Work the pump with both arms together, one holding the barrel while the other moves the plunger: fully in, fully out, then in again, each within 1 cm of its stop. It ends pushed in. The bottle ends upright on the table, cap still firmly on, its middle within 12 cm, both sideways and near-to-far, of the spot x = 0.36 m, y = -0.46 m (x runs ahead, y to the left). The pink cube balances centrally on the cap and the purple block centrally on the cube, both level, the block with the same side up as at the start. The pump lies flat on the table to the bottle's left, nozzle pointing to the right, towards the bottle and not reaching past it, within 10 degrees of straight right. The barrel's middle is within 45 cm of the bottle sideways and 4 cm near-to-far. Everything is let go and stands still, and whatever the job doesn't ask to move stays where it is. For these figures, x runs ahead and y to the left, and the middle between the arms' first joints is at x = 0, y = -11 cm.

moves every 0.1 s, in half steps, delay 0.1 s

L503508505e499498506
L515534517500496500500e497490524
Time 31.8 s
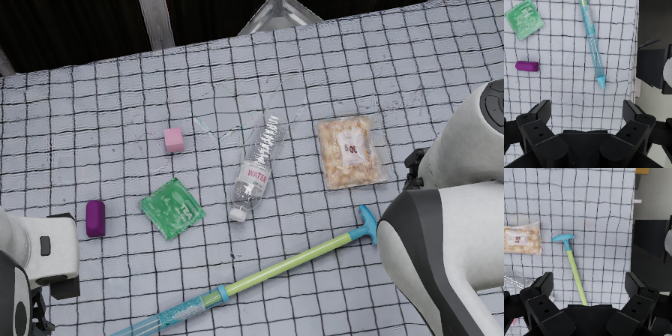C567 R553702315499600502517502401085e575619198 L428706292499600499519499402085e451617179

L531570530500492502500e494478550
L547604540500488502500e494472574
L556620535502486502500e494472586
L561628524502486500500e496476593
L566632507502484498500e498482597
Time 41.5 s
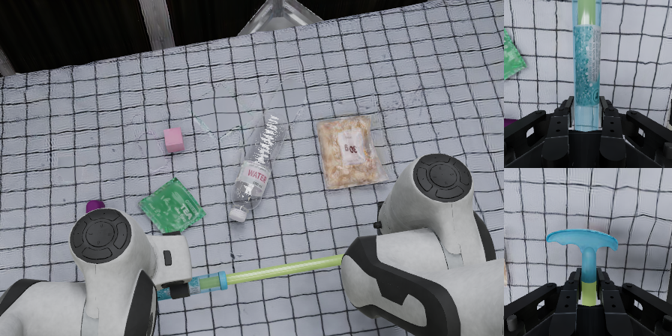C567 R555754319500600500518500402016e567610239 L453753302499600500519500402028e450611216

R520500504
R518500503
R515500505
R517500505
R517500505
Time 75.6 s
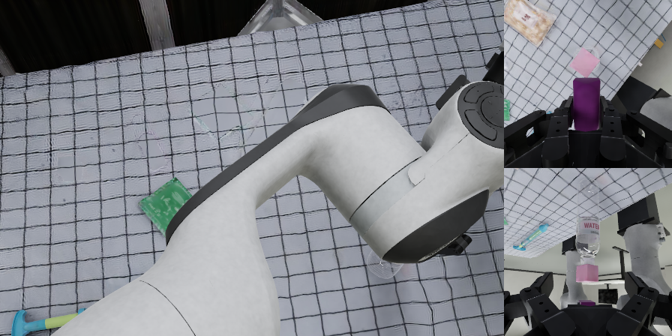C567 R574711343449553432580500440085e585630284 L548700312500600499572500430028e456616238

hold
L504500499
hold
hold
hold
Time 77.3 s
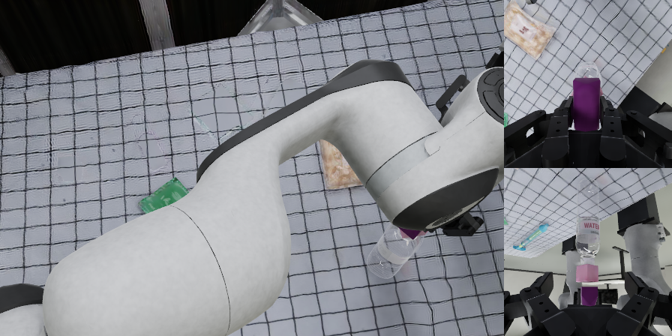C567 R574711343449553432580500440085e585630284 L555709320499600499572500430028e458624254

L500512500
L502504498
hold
L502500500500500498532
L502500502500500498532
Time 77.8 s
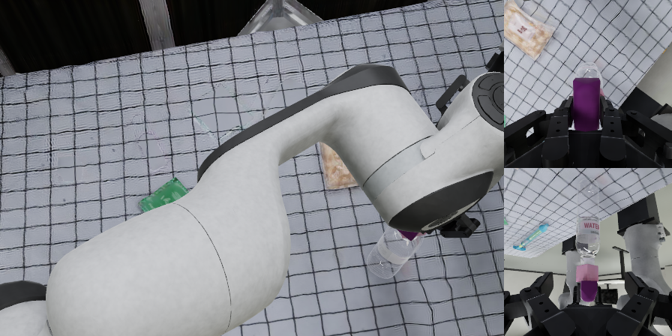C567 R574711343449553432580500440085e585630284 L555711320500600499572500430028e458624255

L500494500500500500532
L498486500500500500523
L500472498500500500514
L500464498500500500506
L498436498
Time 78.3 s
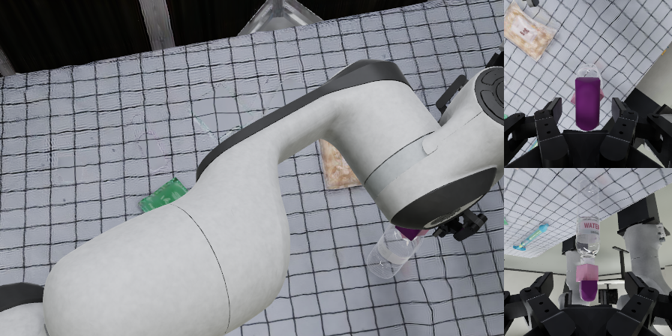C567 R574711343449553432580500440085e585630284 L555706321500600500572500431060e458624254

L498412498
L496418497
L497444495
L500484498
L500494500
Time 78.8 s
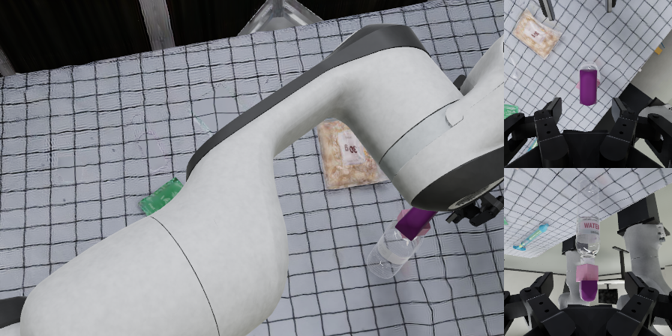C567 R574711343449553432580500440085e585630284 L555691321500600500572500431060e459622251

hold
hold
hold
hold
hold
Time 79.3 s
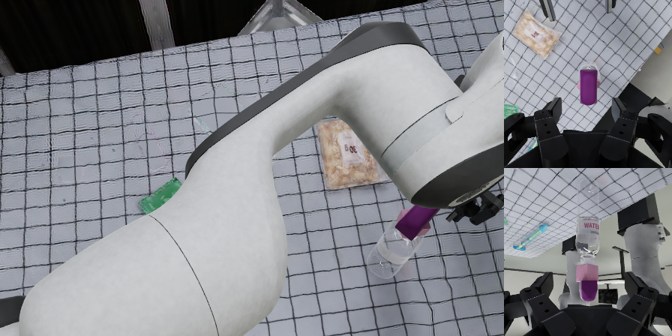C567 R574711343449553432580500440085e585630284 L555691321500600500572500431060e459622251

hold
hold
hold
hold
hold
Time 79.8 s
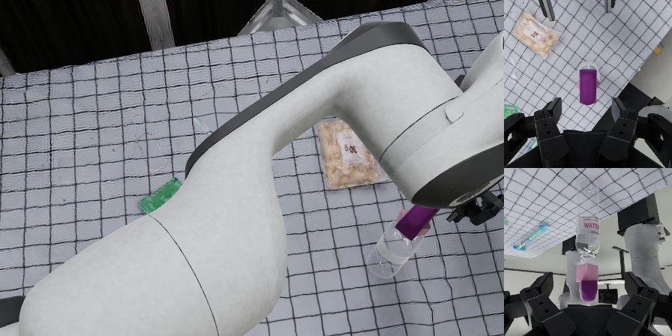C567 R574711343449553432580500440085e585630284 L555691320500600500572500431060e459622251

hold
hold
hold
hold
hold
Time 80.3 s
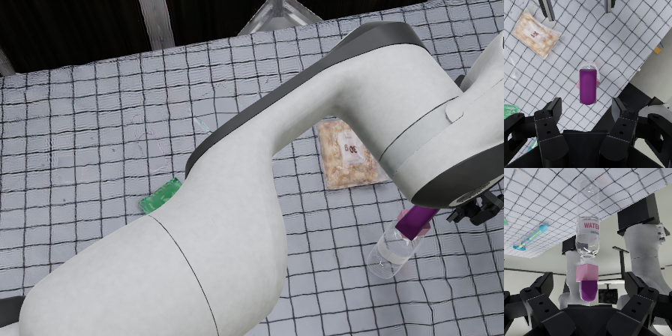C567 R574711343449553432580500440085e585630284 L555691320500600500572500431060e459622251

done
